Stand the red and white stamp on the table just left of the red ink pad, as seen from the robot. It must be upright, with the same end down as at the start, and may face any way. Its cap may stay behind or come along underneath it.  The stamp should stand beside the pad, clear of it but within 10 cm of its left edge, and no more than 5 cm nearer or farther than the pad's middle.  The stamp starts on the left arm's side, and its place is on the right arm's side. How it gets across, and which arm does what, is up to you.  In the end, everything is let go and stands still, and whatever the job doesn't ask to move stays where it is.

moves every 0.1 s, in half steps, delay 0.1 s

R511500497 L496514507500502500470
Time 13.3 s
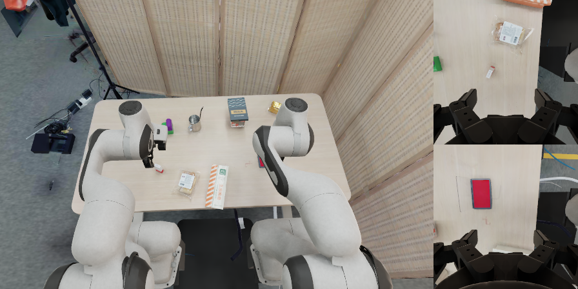C561 R557741370498600500504500400085e562656251 L431741365498600500505500400085e437656247

R522500494 L492530514500504500470
R545500487 L484560526500510500473
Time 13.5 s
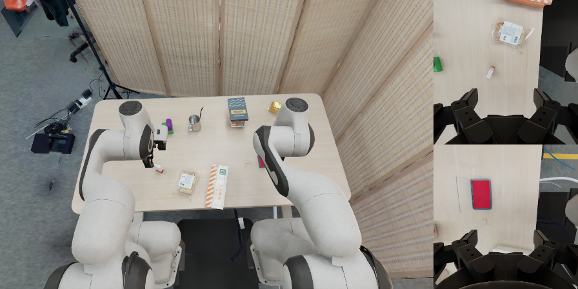C561 R558741370498600500504500400085e562656251 L431742366498600500504500400078e437656248

R555500483 L478574535500514500482
R572500480 L476592540499520499490
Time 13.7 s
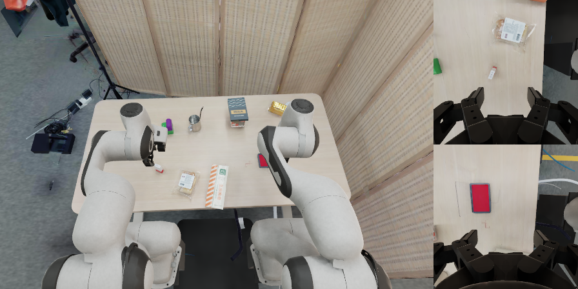C561 R563741369498600500504500400085e561657250 L429749368498600500500500400060e436653253

R580500476 L474602545500526497500
R587500475 L477610542501528499500
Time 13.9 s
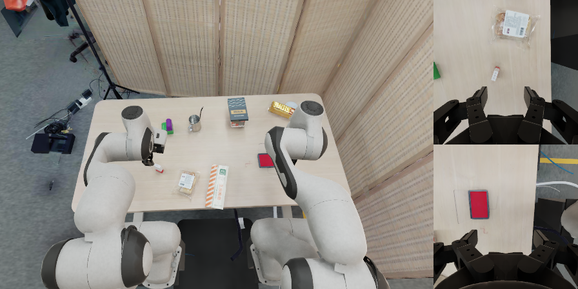C561 R571741367498600500503501400085e561657248 L427758373499600499491499400055e435651262

R586500473 L478610537501526499500
R574500477 L485600530500522500500
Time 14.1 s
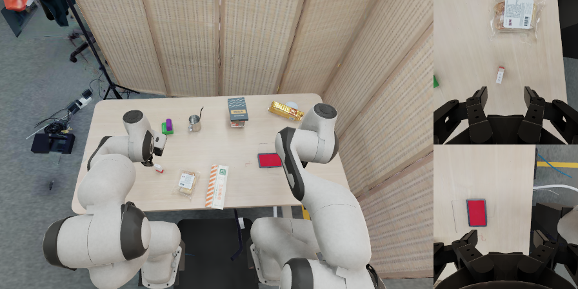C561 R580741364498600501503501400085e560658247 L424770376499600500481500402055e433648274

R567500478 L485598527499520499500
R553500484 L492582517501514499500
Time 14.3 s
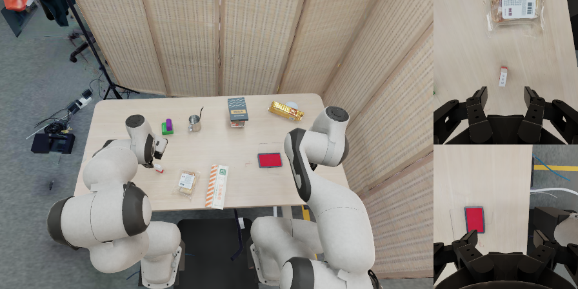C561 R588741362498600501503501400085e560659246 L422781379499600500473499404055e433648286

R546500486 L496568513501506499500
R532500492 L499546504
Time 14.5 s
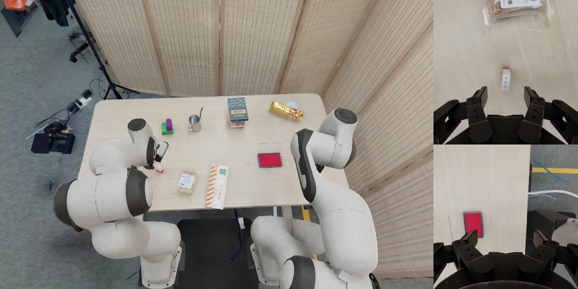C561 R593741360498600501503501400085e560659246 L422789381500600500469500405055e432649295

R525500494 L500534503
R513500498 L500516503
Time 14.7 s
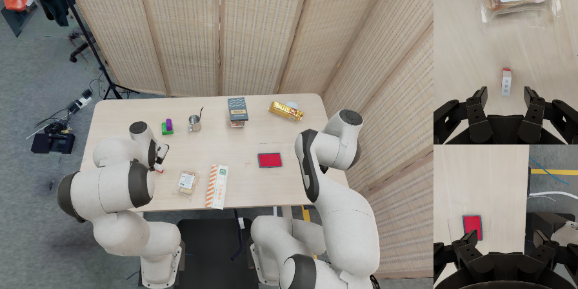C561 R596741359498600501504501400085e560659246 L421794381500600500468500405055e432650300

R507500498 L500504503
hold
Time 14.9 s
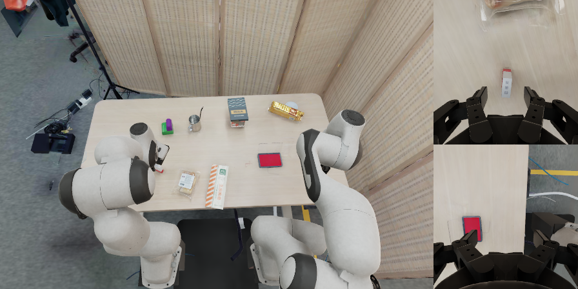C561 R597741359498600501504501400085e560659246 L421795381500600500468500405055e432650301

hold
hold
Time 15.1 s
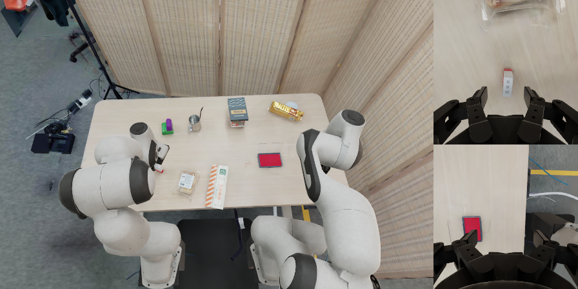C561 R597741359498600501504501400085e560659246 L421795381500600500468500405055e432650301

hold
hold
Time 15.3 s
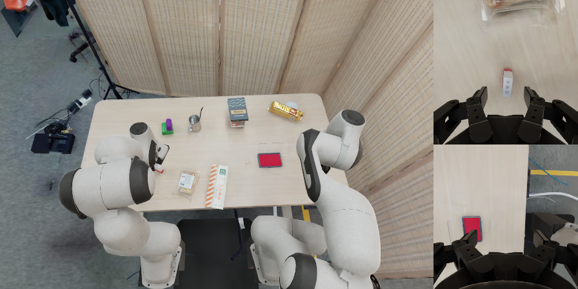C561 R598741359498600501504501400085e560658246 L421795381500600500468500405055e432650301

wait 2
L503514497500506500500
L505526494500510500500
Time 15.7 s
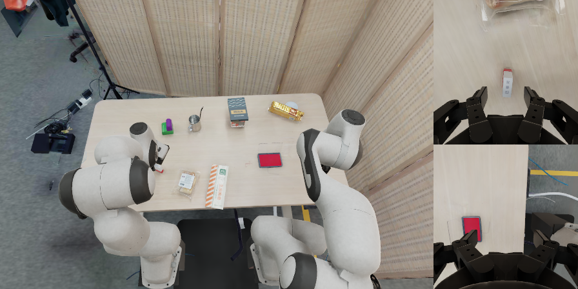C561 R598741359498600500504500400085e560658246 L422795381500600500468500405055e432650302

L505538494500508500500
L503540497500508500500
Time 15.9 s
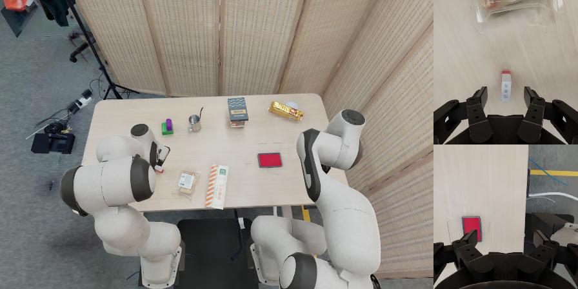C561 R598741359498600500504500400085e560658246 L422798380500600500464500407055e432651304

L500532500
L501524501
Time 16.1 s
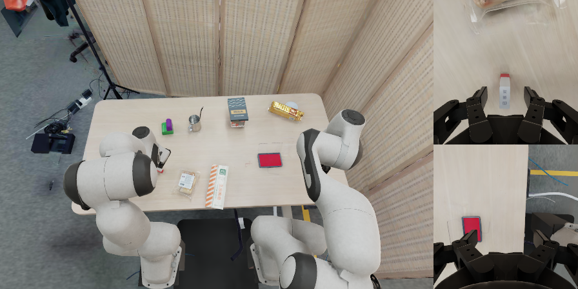C561 R598741359498600500504500400085e560658246 L422802380500600499462499408055e432652308

L500512503
L501504501
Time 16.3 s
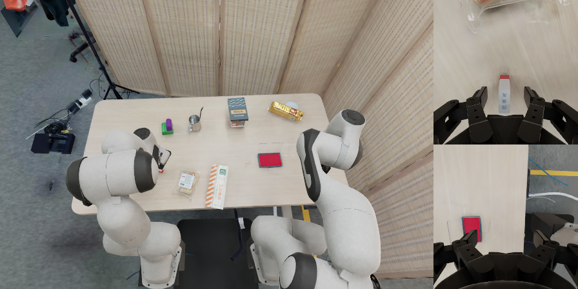C561 R598741359498600500504500400085e560658246 L422804380500600499461499408055e433652310

hold
hold
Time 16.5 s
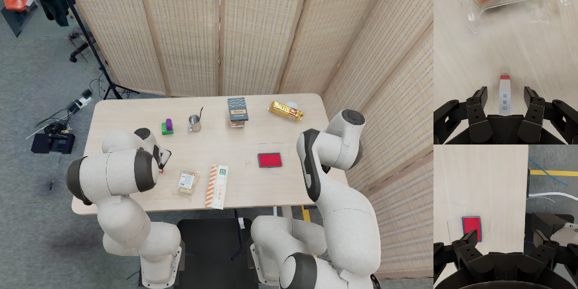C561 R598741359498600500504500400085e560658246 L422804380500600499461499408055e433652310

hold
L500500500500500500460
L500500500500500500460
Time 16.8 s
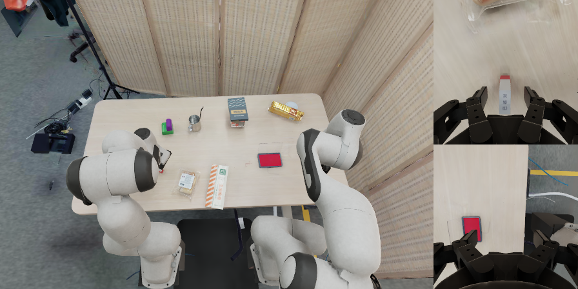C561 R598741359498600500504500400085e560658246 L422804380500600499461499408054e433652310

L500500500500500500460
L500500500500500500460
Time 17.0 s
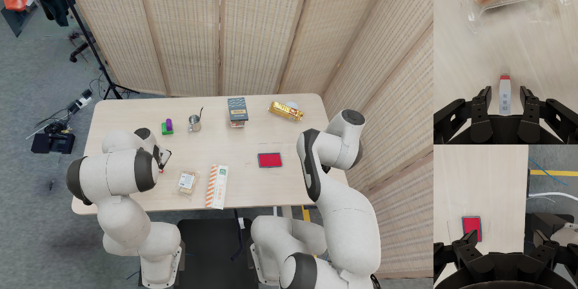C561 R598741359498600500504500400085e560658246 L422804380500600499461499408039e433652310

L500500500500500500466
L499500501500498500474
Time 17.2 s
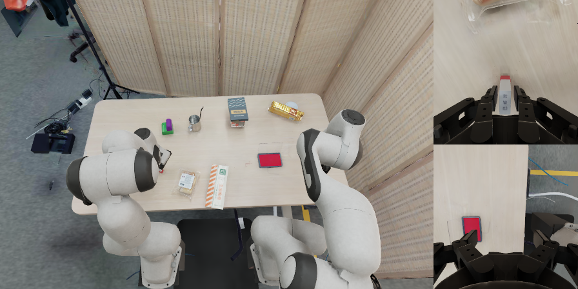C561 R598741359498600500504500400085e560658246 L422804380500600499461499408021e433652310

L499488501500498500483
L500476500500500500485
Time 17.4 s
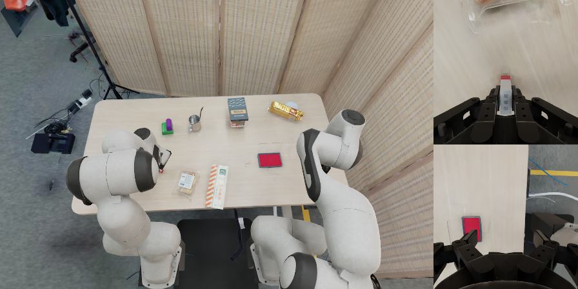C561 R598741359498600500504500400085e560658246 L422804380500600500462500408015e433652310

L501454499500500500485
L500440497500500500485
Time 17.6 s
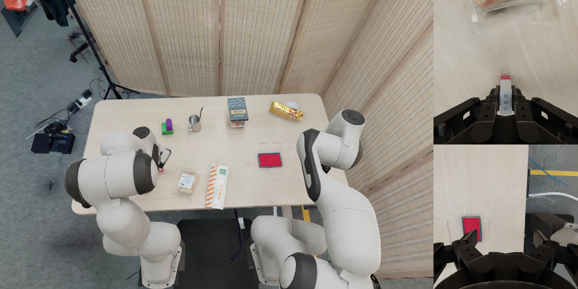C561 R598741359498600500504500400085e560658246 L423801381500600500462500408015e432651307

L497440497
L497446497
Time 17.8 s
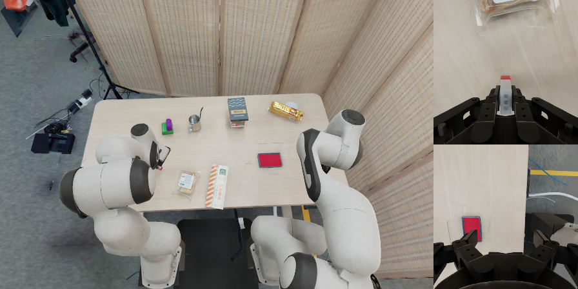C561 R598741359498600500504500400085e560658246 L423794381500600500462500408015e432650300

L497472497
L499492499
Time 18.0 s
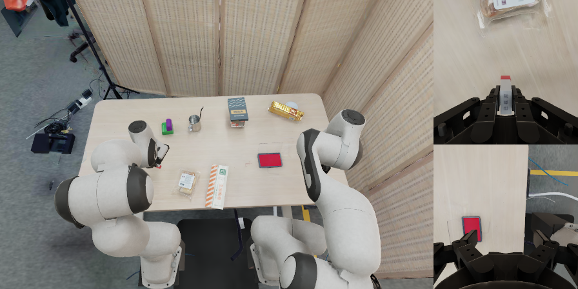C561 R598741359498600500504500400085e560658246 L423789380500600500462500408015e432649295

L499504499
hold
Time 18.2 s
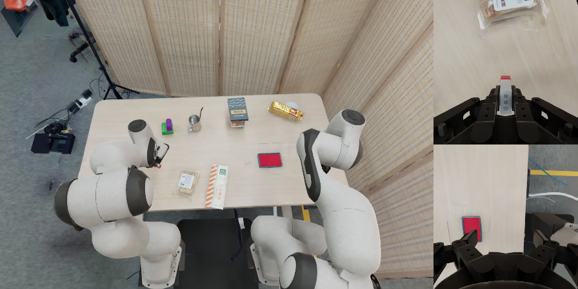C561 R598741359498600500504500400085e560658246 L422789380500600500462500408015e432649294

hold
hold
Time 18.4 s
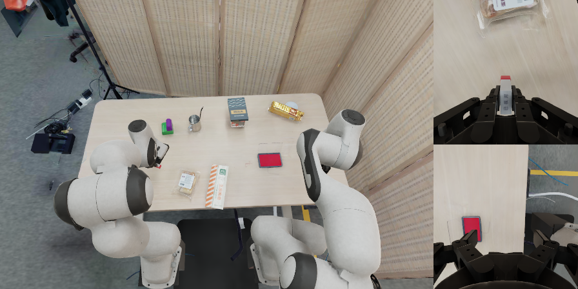C561 R598741359498600500504500400085e560658246 L422789380500600500462500408015e432649294

L504482501
L510462501
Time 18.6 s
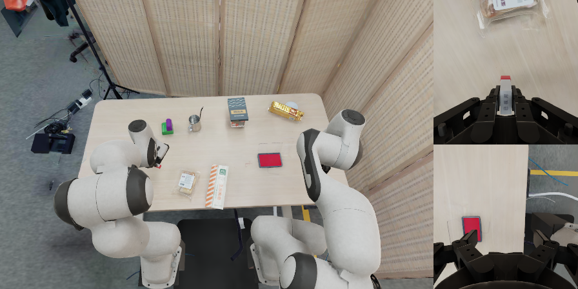C561 R598741359498600500504500400085e560658246 L422789380500600500462500408015e432648294

L543444504
L574440506500496500490
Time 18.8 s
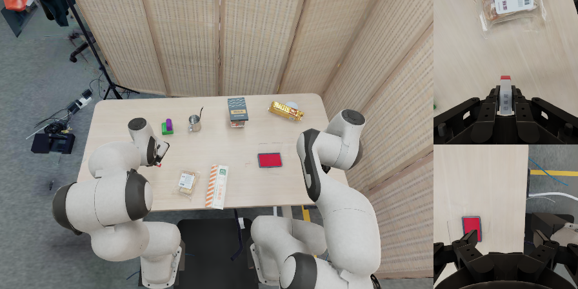C561 R598741359498600500504500400085e560658246 L424784381500600500462500408015e433648290

L609460512499494501490
L624474515499492499490
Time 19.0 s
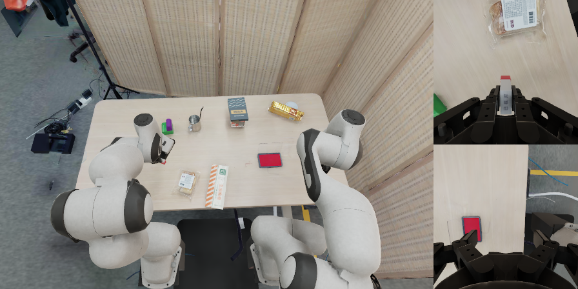C561 R598741359498600500504500400085e560658246 L433778382500600500463500407015e434648286

L628492516499490499490
L625498516499490499490
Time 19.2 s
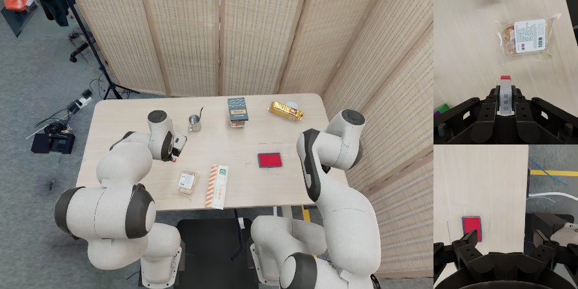C561 R598741359498600500504500400085e560658246 L447776383500600500466500406015e436648286

L625502516499490501490
L626500518499488499490
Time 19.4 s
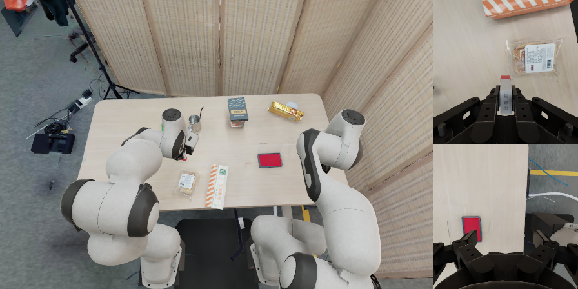C561 R598741359498600500504500400085e560658246 L460776385500600500470500405015e438648289

L626500518500488500490
L625500519500488500490
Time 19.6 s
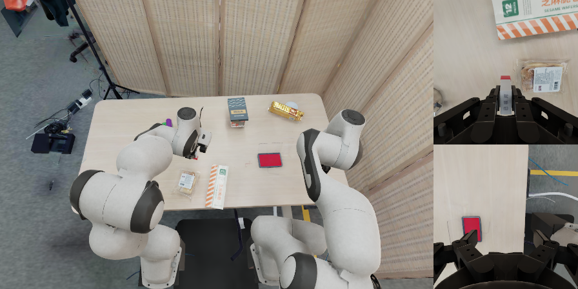C561 R598741359498600500504500400085e560658246 L473776386500600500474500403015e440649293

L626500518499490501490
L625500519497490500490
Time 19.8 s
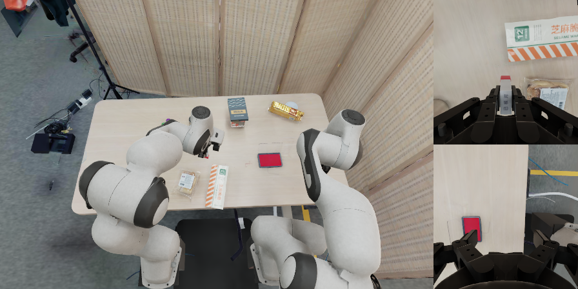C561 R598741359498600500504500400085e560658246 L487776388500600501478501402015e443650298

L622500519499490501490
L622502519499490501490
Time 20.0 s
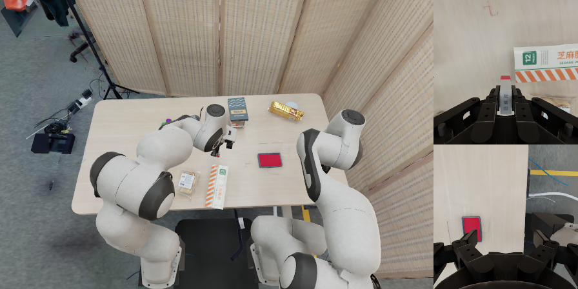C561 R598741359498600500504500400085e560658246 L500776390500600500482500402015e447651304

L622512516499492501490
L618522518499494501490
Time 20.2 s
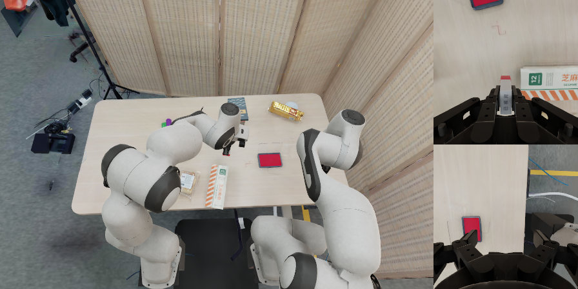C561 R598741359498600500504500400085e560658246 L513777391500600500485500401015e451654310

L600542517
L585552514500498500490
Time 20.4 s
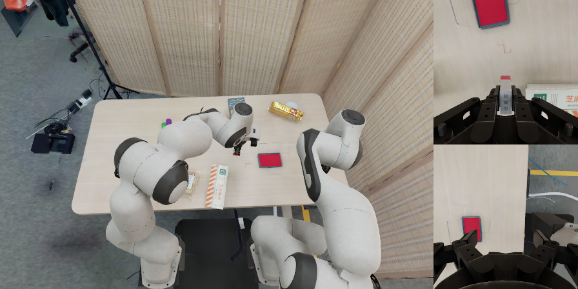C561 R598741359498600500504500400085e560658246 L525780393500600500487500401015e455658317

L557564510
L538568509
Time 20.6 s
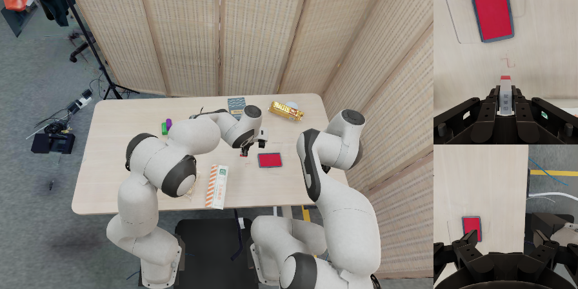C561 R598741359498600500504500400085e560658246 L533786394500600499487500401015e460663323

L519566507
L513560507
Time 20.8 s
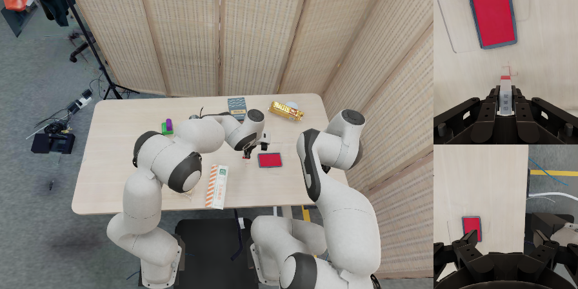C561 R598741359498600500504500400085e560658246 L536793394500600499488499401015e463667327

L506548503
L501540501
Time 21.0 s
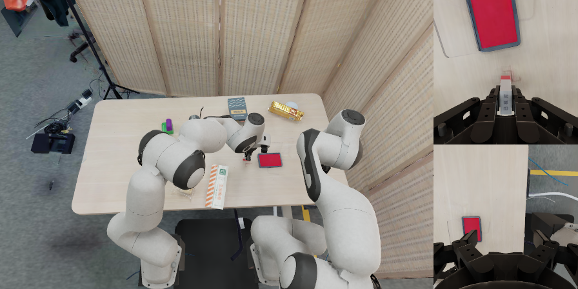C561 R598741359498600500504500400085e560658246 L537799395500600499488499401015e465670330

L501526501
L501520501
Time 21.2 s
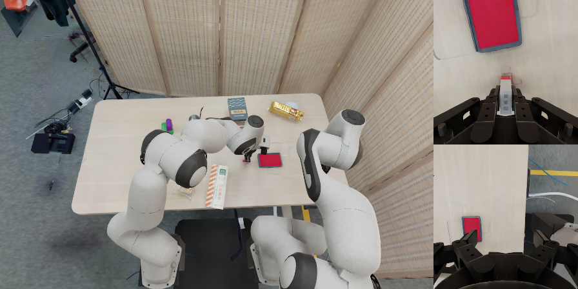C561 R598741359498600500504500400085e560658246 L537803395500600500488500401015e466671331

L501508501
L503506500
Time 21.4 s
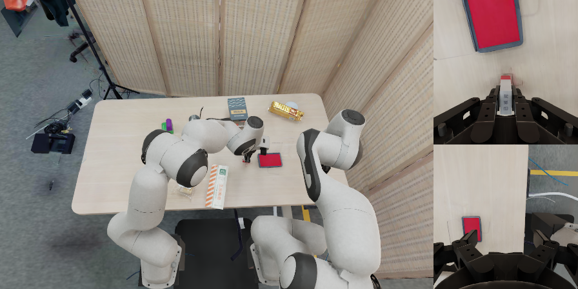C561 R598741359498600500504500400085e560658246 L537804395500600500488500401015e466672332

L503506500
L503506500
L500506500
L500506500
L500506500
L500506500
L500504500
L500506500
L500506500
L500506500
L500504500
L500504500500500500540
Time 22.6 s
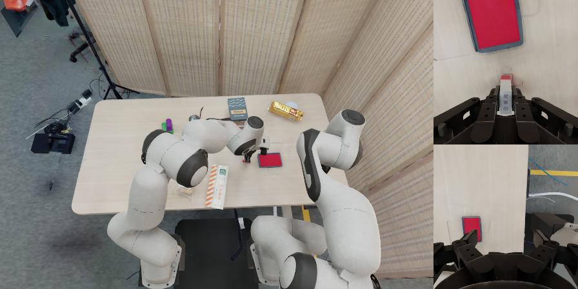C561 R598741359498600500504500400085e560658246 L537804395500600500488500401015e466672332

L500504500500500500540
L500504500500500500540
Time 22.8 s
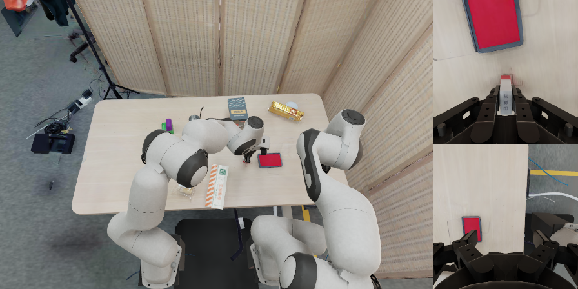C561 R598741359498600500504500400085e560658246 L537804395500600500488500401020e466672332

L501496501500500500535
L500476500500500500527
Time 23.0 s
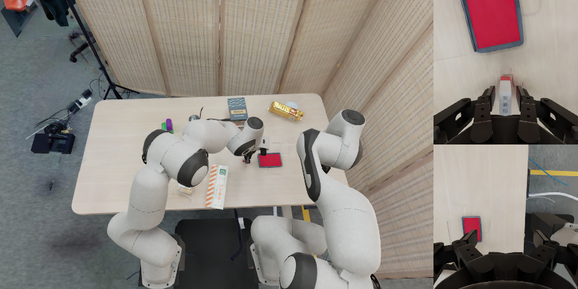C561 R598741359498600500504500400085e560658246 L537805395500600500488500401037e467672332

L500464497499500501519
L498434496499500501511
